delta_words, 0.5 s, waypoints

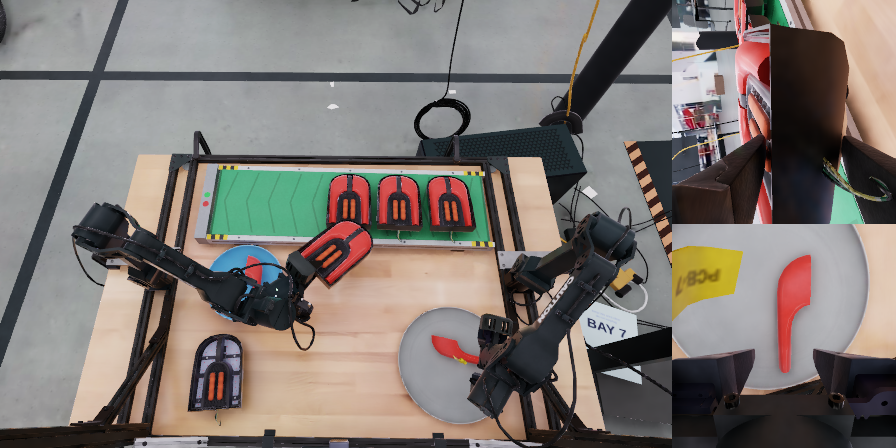R 318 948 98, 3 99 11, 25 -11 96, 60. L -49 890 288, 68 41 61, -30 91 -28, 40. Camera 1034, 0 91 41, 100 0 0

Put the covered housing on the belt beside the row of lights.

R right 0 tipaway 0 open 1 L left 8 away 25 tipnear 1 ccw 8 close 40
